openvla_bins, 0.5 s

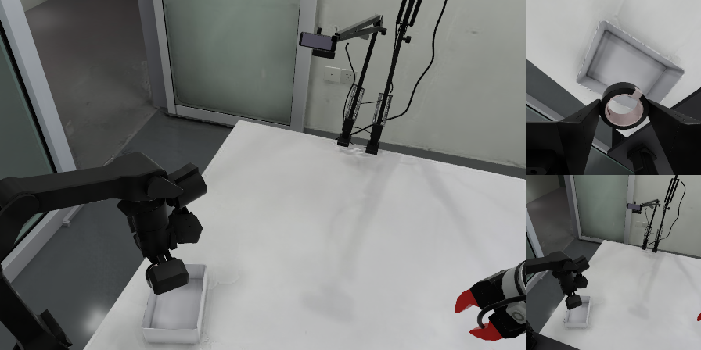R -198 186 836, -4 76 64, 46 59 -67, 50. Camera 809, 3 -76 -65

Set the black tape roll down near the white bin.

69 169 112 128 122 122 90
